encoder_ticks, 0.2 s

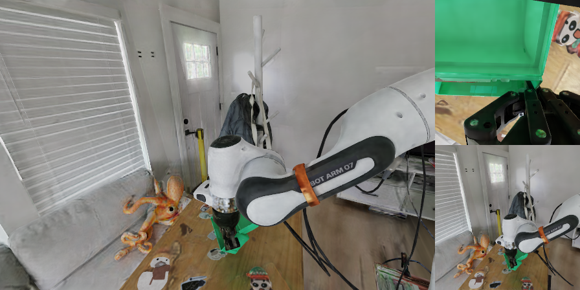R joints -2 -2 18 -122 -3 123 -29, 527 134 95, 3 -7 -100, -73 68 -7, 4. Camera 323 489 578, 49 -79 -36, -86 -51 -6
2023,2023,2247,660,2008,3443,1714,4

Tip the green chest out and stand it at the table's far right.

2046,2099,2258,764,1923,3334,1622,0
